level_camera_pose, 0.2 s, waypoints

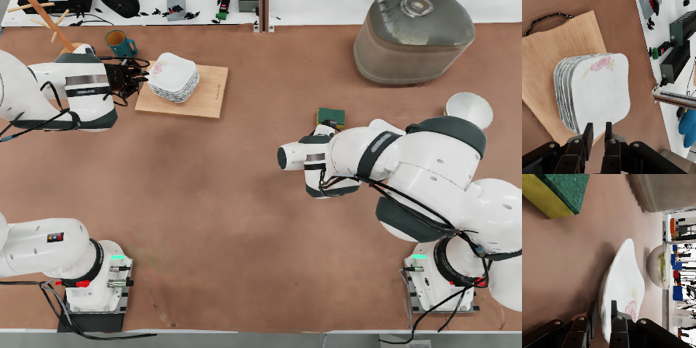R 350 1001 490, 85 42 32, 42 -91 8, 19. L -391 827 662, 42 68 60, 35 -73 59, 18. Camera 1032, -1 93 36, 100 1 0
R587750372585542532542409508019 L402707415542568560535427559018

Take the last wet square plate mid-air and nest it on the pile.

R588750372584542533542410508000 L402707415542568560535427558018
